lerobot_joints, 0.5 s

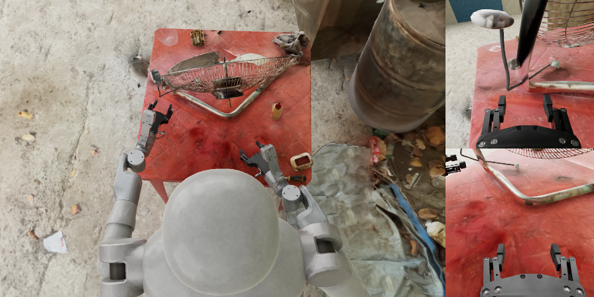R joints -26 28 -17 -113 19 10 2, 391 -124 71, 84 42 -35, 43 -90 -7, 64. L joints -10 22 18 -69 -16 -8 -12, 596 207 69, 93 -34 -15, -36 -93 -12, 53. Camera -9 -13 1267, 32 -1 -95, -6 -100 -2
{"right_j1.pos": -26.0, "right_j2.pos": 27.8, "right_j3.pos": -16.8, "right_j4.pos": -112.8, "right_j5.pos": 18.7, "right_j6.pos": 10.1, "right_j7.pos": 2.1, "right_grip.pos": 92, "left_j1.pos": -9.6, "left_j2.pos": 22.3, "left_j3.pos": 17.6, "left_j4.pos": -69.3, "left_j5.pos": -15.9, "left_j6.pos": -8.3, "left_j7.pos": -11.6, "left_grip.pos": 76}

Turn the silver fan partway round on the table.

{"right_j1.pos": -26.3, "right_j2.pos": 27.8, "right_j3.pos": -18.0, "right_j4.pos": -112.5, "right_j5.pos": 18.1, "right_j6.pos": 8.8, "right_j7.pos": 2.9, "right_grip.pos": 91, "left_j1.pos": -12.0, "left_j2.pos": 20.8, "left_j3.pos": 18.2, "left_j4.pos": -63.9, "left_j5.pos": -15.1, "left_j6.pos": -13.0, "left_j7.pos": -12.3, "left_grip.pos": 75}
